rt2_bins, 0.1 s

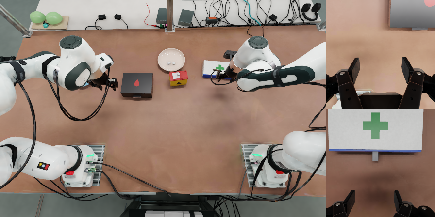R 448 -330 114, 9 -1 -100, -12 -99 0, 69. L 361 351 206, 1 3 -100, -4 -100 -3, 70. Camera -11 32 940, 33 2 -95, -1 -100 -3

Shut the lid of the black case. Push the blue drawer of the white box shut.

0 128 128 128 128 128 128 52 128 128 128 128 128 128 54
